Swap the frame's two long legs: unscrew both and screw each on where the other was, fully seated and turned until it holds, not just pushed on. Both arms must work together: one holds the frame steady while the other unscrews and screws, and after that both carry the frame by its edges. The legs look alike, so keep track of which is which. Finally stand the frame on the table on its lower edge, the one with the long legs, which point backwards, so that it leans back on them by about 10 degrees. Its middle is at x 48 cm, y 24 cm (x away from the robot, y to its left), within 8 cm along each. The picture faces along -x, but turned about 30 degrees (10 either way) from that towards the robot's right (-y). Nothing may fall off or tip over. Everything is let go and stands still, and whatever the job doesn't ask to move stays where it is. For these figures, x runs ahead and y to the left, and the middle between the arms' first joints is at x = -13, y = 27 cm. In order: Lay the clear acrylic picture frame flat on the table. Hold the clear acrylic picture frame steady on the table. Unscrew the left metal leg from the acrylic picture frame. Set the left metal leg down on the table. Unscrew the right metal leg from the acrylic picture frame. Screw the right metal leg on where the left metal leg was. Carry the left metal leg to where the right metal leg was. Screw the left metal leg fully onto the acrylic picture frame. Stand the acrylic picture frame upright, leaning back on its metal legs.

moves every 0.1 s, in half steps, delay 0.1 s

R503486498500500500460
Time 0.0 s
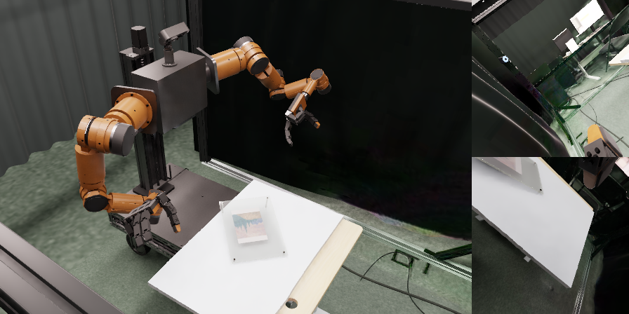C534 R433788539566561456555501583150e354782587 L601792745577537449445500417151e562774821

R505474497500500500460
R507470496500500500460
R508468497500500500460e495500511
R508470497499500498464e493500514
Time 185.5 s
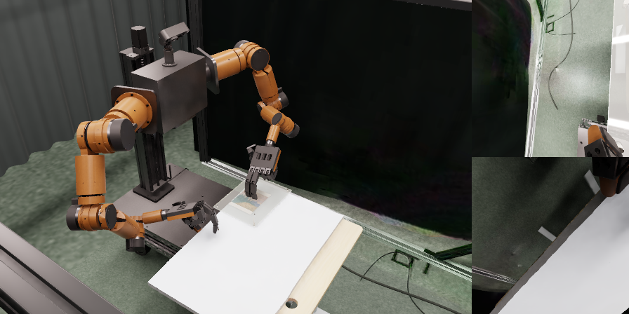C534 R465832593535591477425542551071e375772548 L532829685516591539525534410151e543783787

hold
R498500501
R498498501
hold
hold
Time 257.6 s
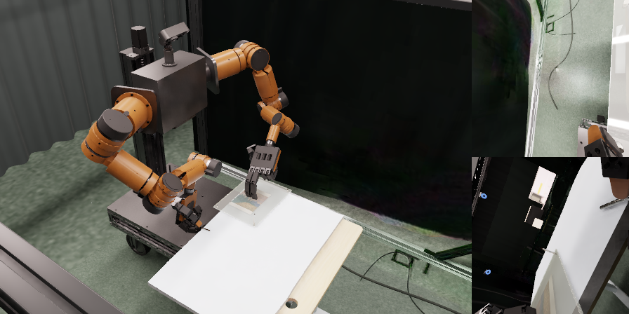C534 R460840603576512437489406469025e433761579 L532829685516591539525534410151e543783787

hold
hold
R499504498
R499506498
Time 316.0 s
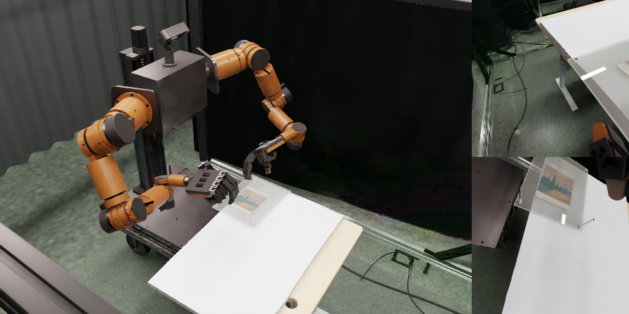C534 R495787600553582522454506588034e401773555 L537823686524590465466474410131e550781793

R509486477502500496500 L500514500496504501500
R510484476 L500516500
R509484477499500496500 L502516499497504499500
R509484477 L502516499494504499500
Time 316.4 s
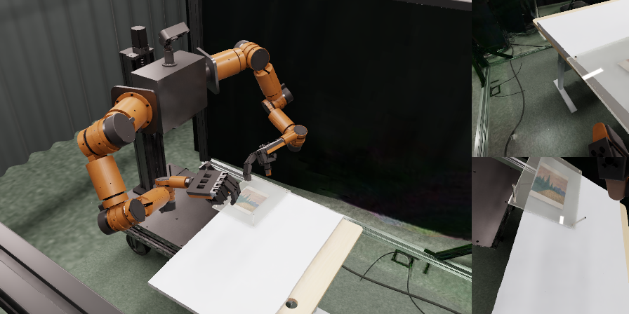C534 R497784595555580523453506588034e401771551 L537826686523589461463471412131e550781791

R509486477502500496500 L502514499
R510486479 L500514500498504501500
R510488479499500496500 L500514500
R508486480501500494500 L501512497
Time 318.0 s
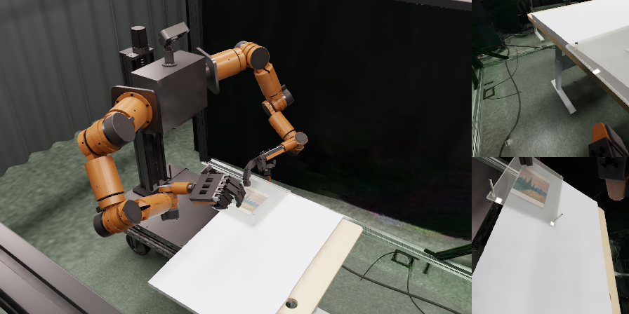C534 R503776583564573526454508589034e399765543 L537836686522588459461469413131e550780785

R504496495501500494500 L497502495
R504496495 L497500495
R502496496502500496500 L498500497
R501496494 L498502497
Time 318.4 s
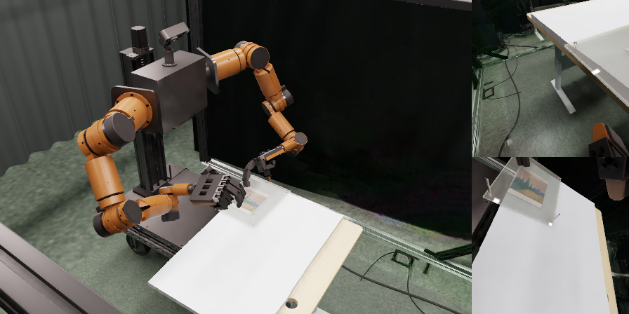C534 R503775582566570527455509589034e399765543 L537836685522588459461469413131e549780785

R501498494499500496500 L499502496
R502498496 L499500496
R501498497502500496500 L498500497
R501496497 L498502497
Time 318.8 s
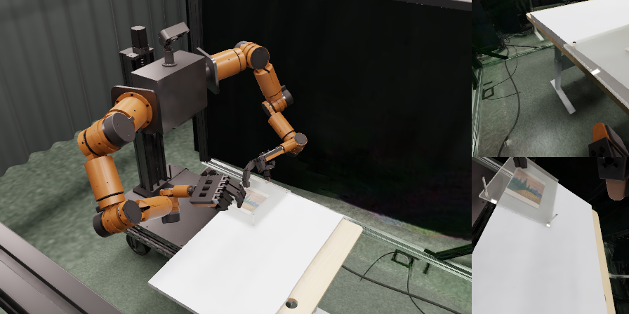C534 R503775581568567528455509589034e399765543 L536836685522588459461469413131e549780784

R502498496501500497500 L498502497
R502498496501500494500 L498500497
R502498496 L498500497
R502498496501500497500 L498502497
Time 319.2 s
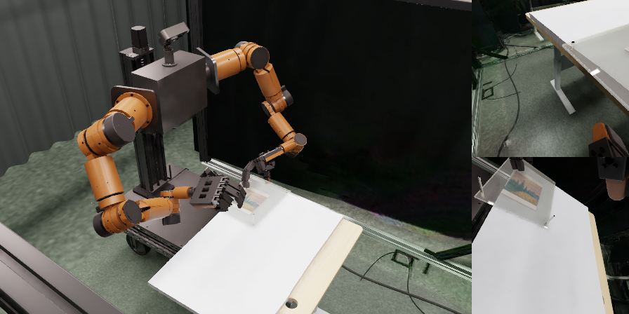C534 R504774580570565528455510589034e399765543 L536837684522588459461469413131e549780783

R502496496502500496500 L498502497
hold
hold
hold
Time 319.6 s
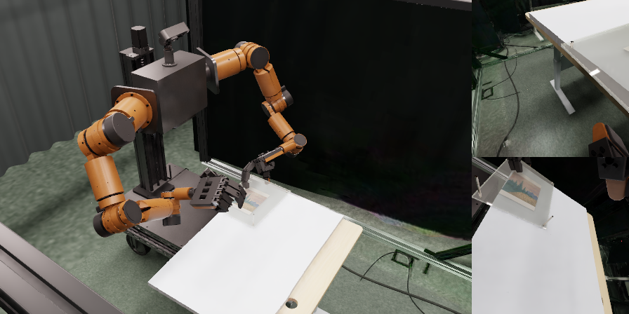C534 R504774580571564529455510589034e399765543 L536837684522588459461469413131e549780783

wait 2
L499498498496498501500
L497496499492498503500
L497496499492500503500
L498496497
L498498497
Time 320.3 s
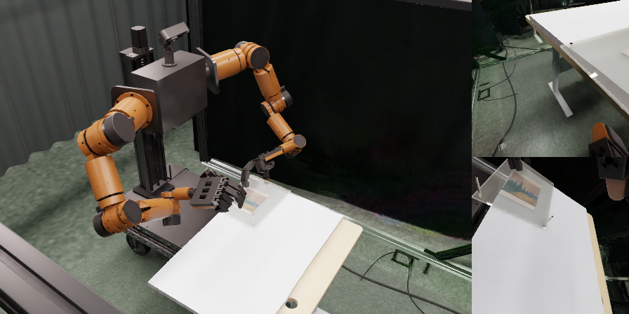C534 R504774580571564529455510589034e399765543 L535836683521587455461465415131e548781783

L499500496
L498500494
L497498495
L497498495
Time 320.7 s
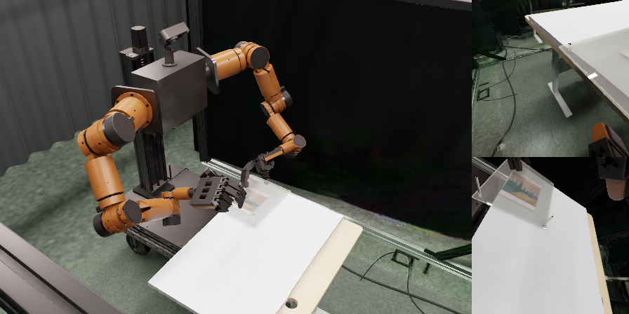C534 R504774580571564529455510589034e399765543 L535836683521587455462465415131e548781782

L497500495
L498500497
L498500497
L498500494
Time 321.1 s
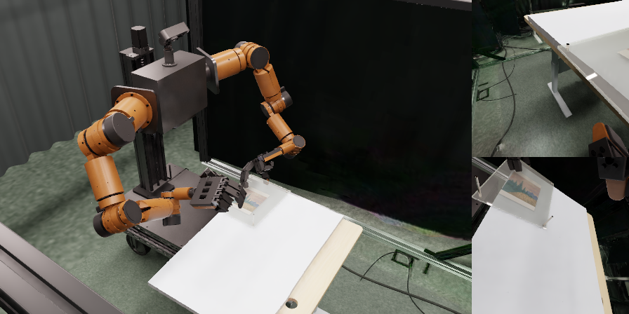C534 R504774580571564529455510589034e399765543 L534837682521587455462465415131e547781782

L498498494
L497498495
L497500495
hold
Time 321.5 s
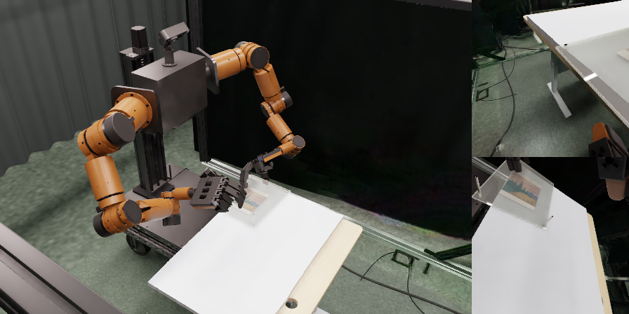C534 R504774580571564529455510589034e399765543 L533837681521587455462465415131e547781781

L498498497
L498498497
L498500497
L497500495
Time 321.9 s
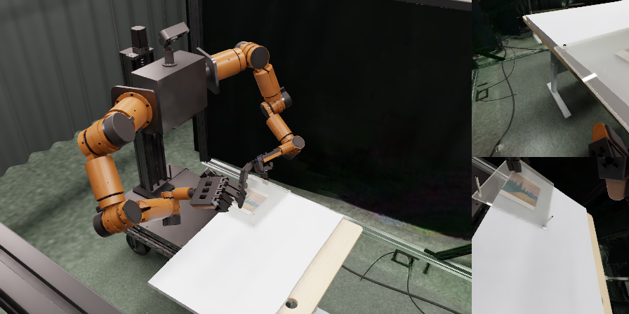C534 R504774580571564529455510589034e399765543 L533837681521587455462465415131e547781781

L498498494
L498498494
L497500495
L498500497
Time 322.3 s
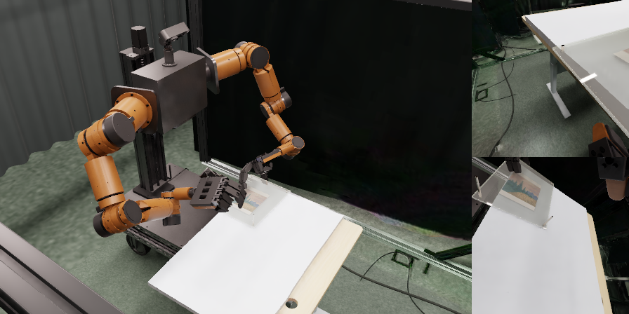C534 R504774580571564529455510589034e399765543 L532837680521587455462465415131e547780780

L498498497
L497498495
L497498495
L498498494
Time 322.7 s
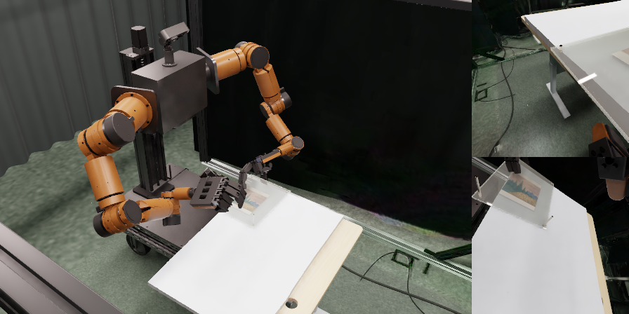C534 R504774580571564529455510589034e399765543 L532837679521587455462465415131e546780780

L498500494
L497500495
hold
hold
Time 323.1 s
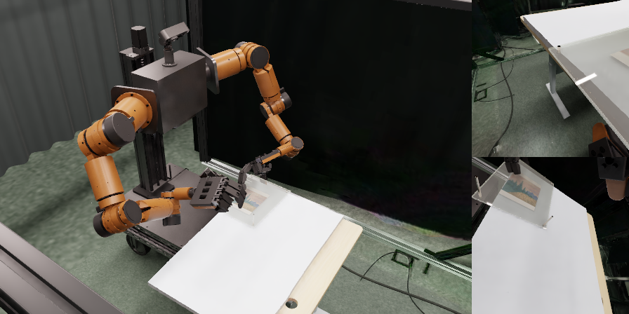C534 R504774580571564529455510589034e399765543 L531837678521587455462465415131e546780779

hold
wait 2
L503466501500502500500
L503434501499504503500
L501424497499504503493
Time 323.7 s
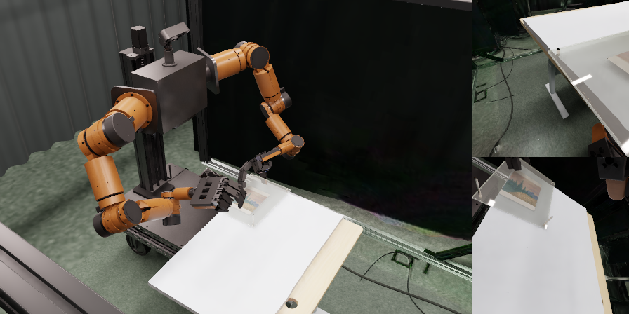C534 R504774580571564529455510589034e399765543 L531831678520587455461464415131e547780780

L500420493499506503493
L501454494
L501490497
hold
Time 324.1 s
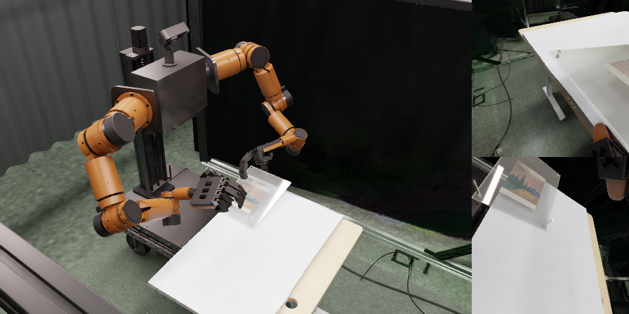C534 R504774580571564529455510589034e399765543 L531819677517587454459463416123e549780781

hold
L496460491500502500495
L492420481499506503495
L490410471498508504495
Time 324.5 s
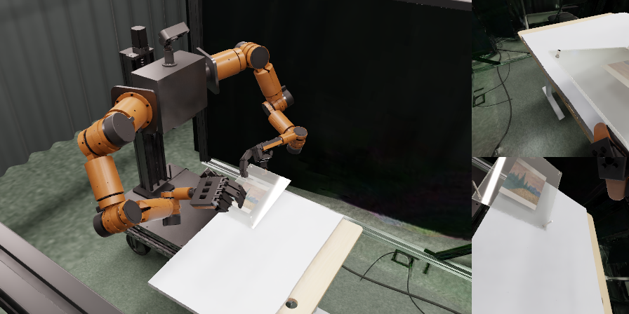C534 R504774580571564529455510589034e399765543 L530811675514588454458463417117e551778779

L488410465499508503495
L485414460499508503494
L483416454498508504495
L480420449499508503495
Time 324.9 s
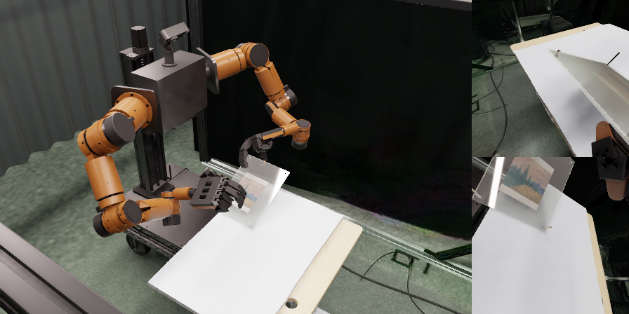C534 R504774580571564529455510589034e399765543 L527794668509588454454462419106e554774770

L479422444499508503500
L477426438498508504494
L473430431499508503495
L471436428499508503495
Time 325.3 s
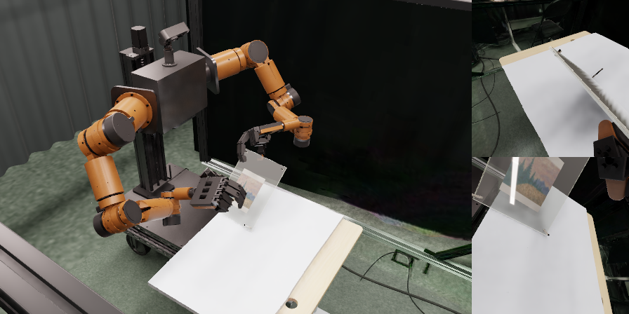C534 R504774580571564529455510589034e399765543 L522778656504588453451461422095e554764755

L471438425498508504495
L480460449499504503495
L488478472
L490486478501502502500
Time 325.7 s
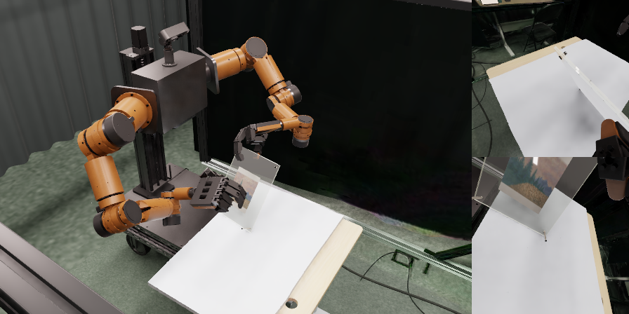C534 R504774580571564529455510589034e399765543 L517768643500588453448460424084e552751740

L492486477
L492486477500504500500
L492486477
L493486483
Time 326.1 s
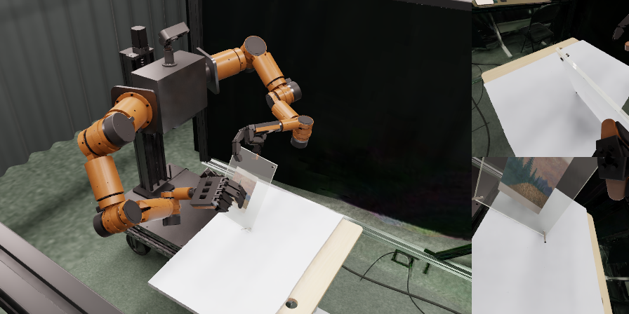C534 R504774580571564529455510589034e399765543 L516766638499589454447460425084e551743734

L493490483499502503500
L493490478
L490486478e486424466
L491488480501502502500
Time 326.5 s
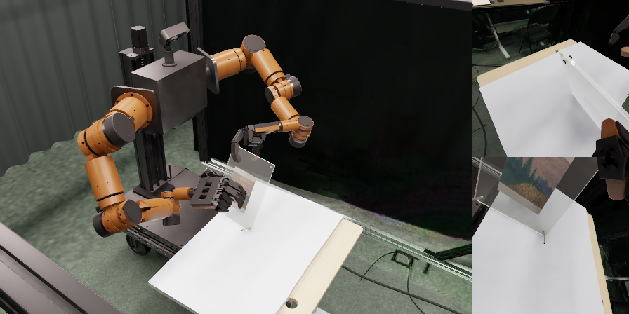C534 R504774580571564529455510589034e399765543 L514764633498588453447459426084e549732729

L493488483
L497490485
L498502494499502503487
L502510499499502503487
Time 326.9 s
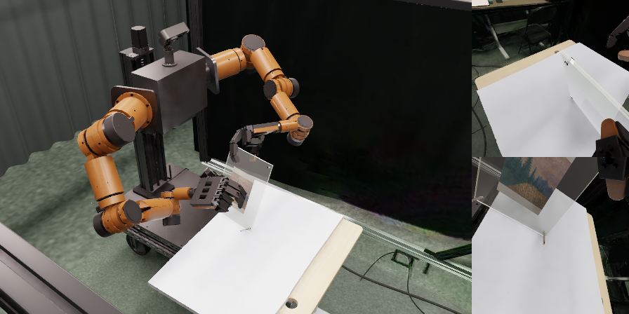C534 R504774580571564529455510589034e399765543 L513763631498589454446460426077e548724725

L503512501
L501512502
L501512502
L500508500
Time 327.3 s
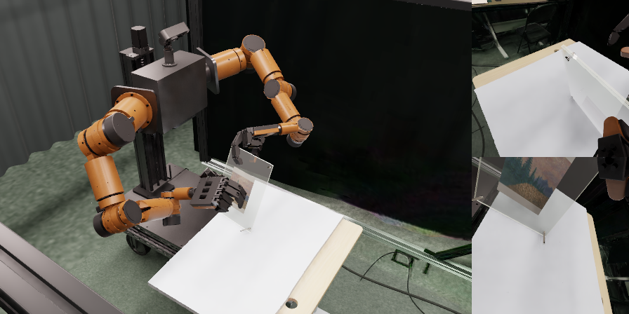C534 R504774580571564529455510589034e399765543 L513765631497589454446459426071e548725724

L500506500500502500481
L502508499500502500481
L501506497
L499506498
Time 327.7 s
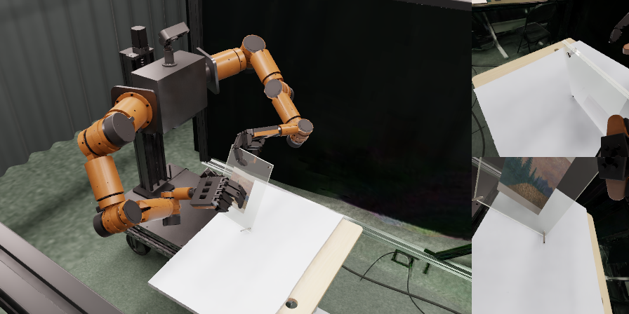C534 R504774580571564529455510589034e399765543 L513767631497589454446460426051e549725724

L500506500
L502506499
L502504499
L500504500
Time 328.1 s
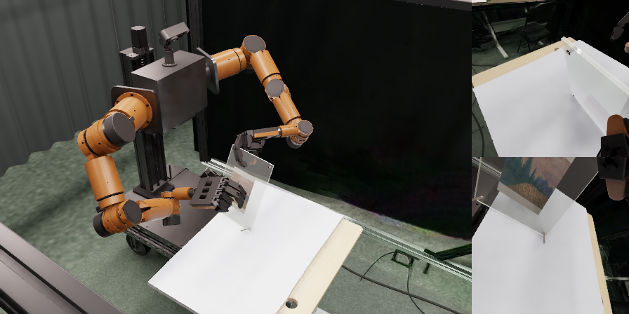C534 R504774580571564529455510589034e399765543 L513769631497589454446460426051e549725724

L499504498
L499504498
L500504500
L502504499
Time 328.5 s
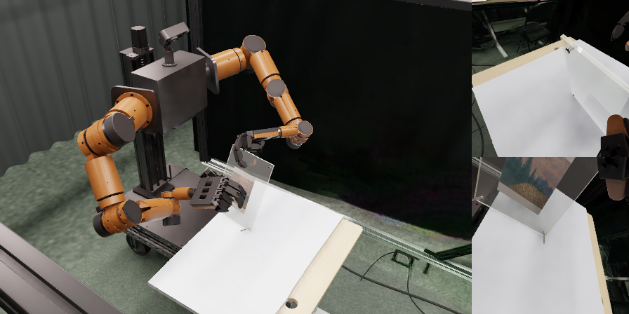C534 R504774580571564529455510589034e399765543 L513770631497589454446459426051e550726724

L502504499
L500504500
L499504498
L499504498
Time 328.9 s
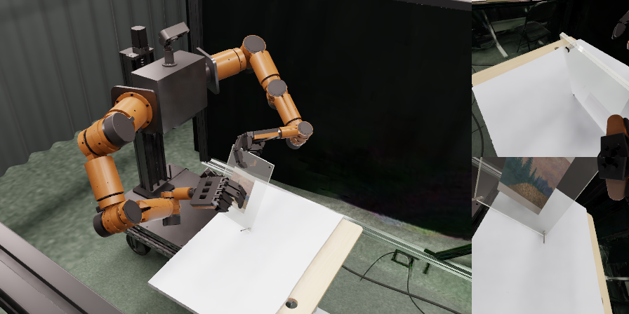C534 R504774580571564529455510589034e399765543 L513771631497589454446460426051e550726725

L500504500
hold
hold
hold
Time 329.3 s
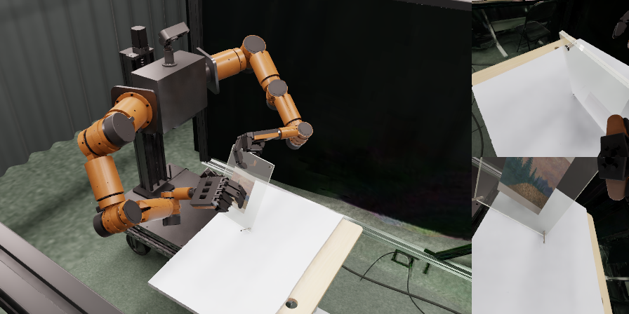C534 R504774580571564529455510589034e399765543 L513771631497589454446459426051e551726725

hold
hold
L500500500500500500460
L500500500500500500460
L500500500500500500494
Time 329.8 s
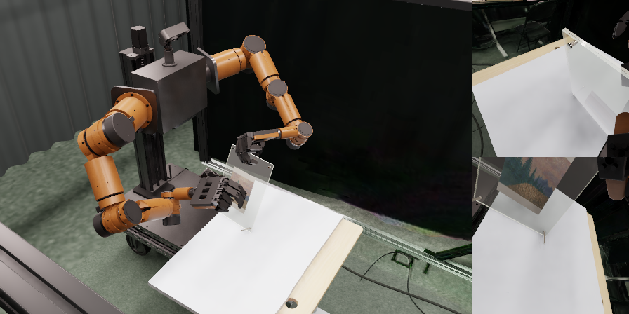C534 R504774580571564529455510589034e399765543 L513771631497589454446459426010e551726725

L500500500500500500491
hold
hold
hold
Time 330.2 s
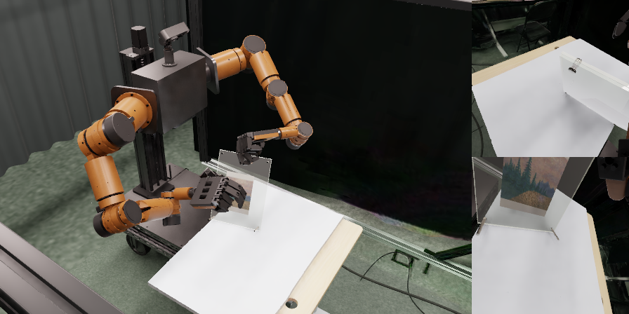C534 R504774580571564529455510589034e399765543 L513771631497589454446459426000e547728724

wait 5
L507488500503486501500
L513476498506474501500
L508472497503466498500e370614518
L503462498502468499500e422610541
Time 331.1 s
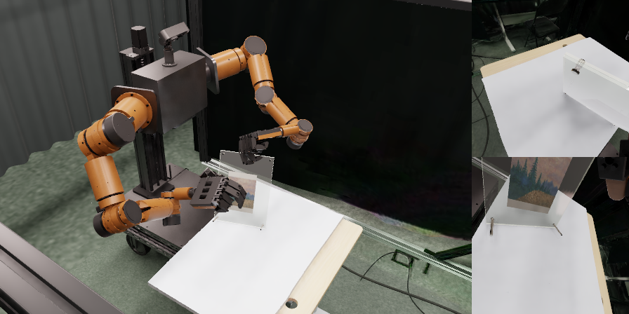C534 R504774580571564529455510589034e399765543 L517769631501591458457462418000e535736723

L502472499503474501500
L515480497503472501500
L518482495506470501500e483554536
L518484495506472501500
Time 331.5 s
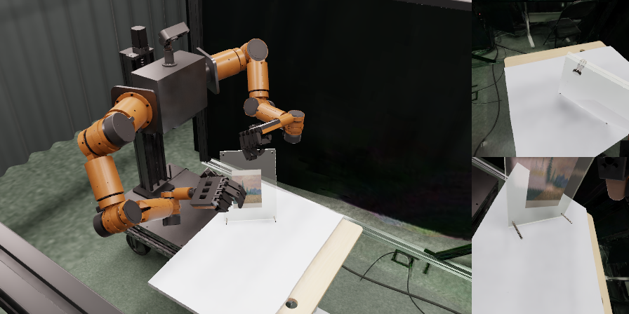C534 R504774580571564529455510589034e399765543 L520762630509592462478465409000e524753731

L521486495504472499500
L520486494506472501500e492532527
L520488494506474501500
L522488493506476501500
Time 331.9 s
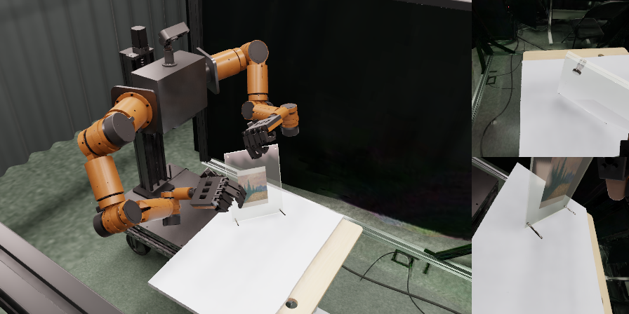C534 R504774580571564529455510589034e399765543 L524759628516594469499469405000e521760737

L514490495504484502500e508516516
L514494495504484502500e516516516
L522494493505478504500
L518494495505484504500
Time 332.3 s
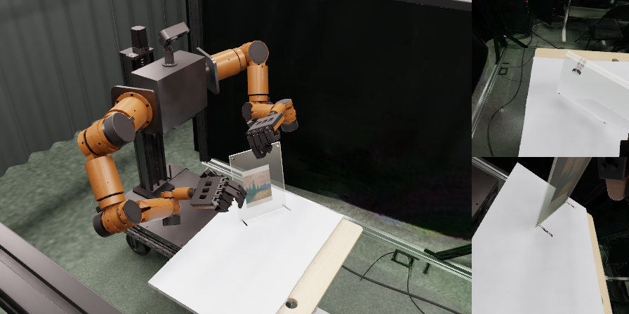C534 R504774580571564529455510589034e399765543 L529757627518595476515473405000e522763739

L518494495505484504500e520506508
L523492492505480504500e527508511
L522496493506484501500
L522494493504484502500
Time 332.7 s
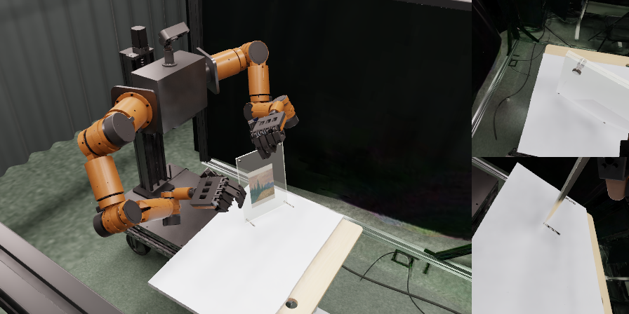C534 R504774580571564529455510589034e399765543 L533756626517597483529478407000e524764740

L523494492505480504500e517500503
L520496491505482504500e528502505
L523498492504484502500
L523498492505484504500
